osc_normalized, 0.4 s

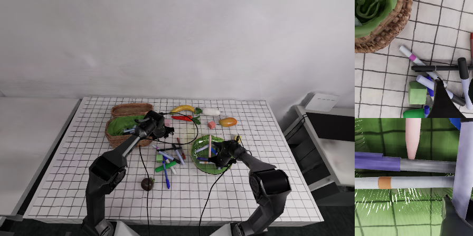R 301 -243 30, 0 0 -100, -3 -100 0, 15. L 407 75 147, 23 -7 -97, 17 -98 11, 31. Camera -65 10 894, 63 -2 -78, 1 -100 3

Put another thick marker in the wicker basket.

[0.009, 0.025, 0.268, -0.003, 0.001, 0.016, 0.92, -0.146, -0.254, -0.104, -0.049, 0.041, 0.284, 0.37]
